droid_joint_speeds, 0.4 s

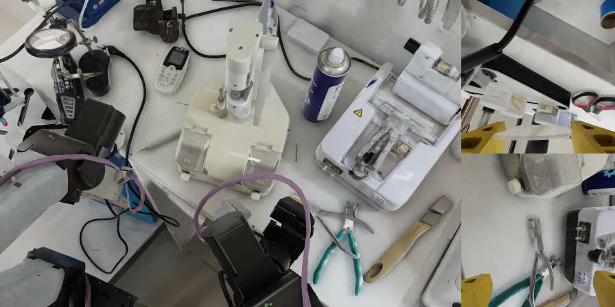R joints 57 70 40 -31 33 -32, 225 -52 127, 68 4 -73, 73 -18 66, 74. L joints 4 67 33 -49 -35 82, 173 339 86, 6 58 -81, -96 -19 -20, 48. Camera 46 -47 831, 35 15 -92, 41 -91 0

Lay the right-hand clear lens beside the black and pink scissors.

[-0.06, 0.04, -0.04, 0.22, -0.10, 0.30, 0.22, 0.28, -0.05, -0.31, 0.30, -0.11, 0.55, 0.52]
